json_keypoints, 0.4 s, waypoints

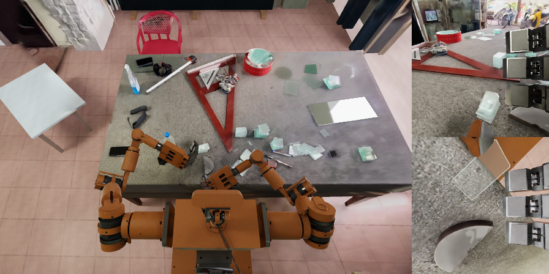R 296 -30 12, 42 2 -91, -29 -94 -16, 45, tips -133 -52 132, -146 -105 131, -122 -132 129, -99 -157 116. L 473 175 162, 85 -15 -51, 5 -93 37, 44, tips -133 60 129, -139 111 126, -114 137 127, -89 161 115. Camera -110 28 1374, 49 1 -87, 0 -100 -1
{"right": {"points": [245.4, -32.9, 121.0, 305.1, 0.9, 17.3, 286.1, -60.9, 6.9], "thumb": [-132.7, -51.9, 132.4], "index": [-145.8, -104.6, 130.5], "middle": [-122.4, -132.3, 129.0], "ring": [-99.2, -157.3, 116.0]}, "left": {"points": [371.2, 193.6, 223.0, 474.7, 145.7, 174.0, 471.4, 205.2, 150.6], "thumb": [-132.7, 59.7, 129.0], "index": [-139.2, 111.3, 126.1], "middle": [-113.8, 137.0, 126.8], "ring": [-89.1, 161.2, 115.3]}}

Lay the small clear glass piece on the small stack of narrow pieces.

{"right": {"points": [245.4, -32.8, 121.0, 304.4, -1.5, 16.9, 286.9, -58.5, 7.3], "thumb": [-132.9, -52.1, 132.2], "index": [-146.0, -104.4, 128.9], "middle": [-117.6, -128.1, 128.0], "ring": [-94.4, -152.8, 115.0]}, "left": {"points": [371.1, 193.6, 222.7, 474.7, 146.1, 173.6, 471.5, 204.6, 150.7], "thumb": [-132.7, 59.7, 129.1], "index": [-139.3, 111.3, 126.0], "middle": [-113.9, 137.2, 126.8], "ring": [-89.3, 161.4, 115.3]}}
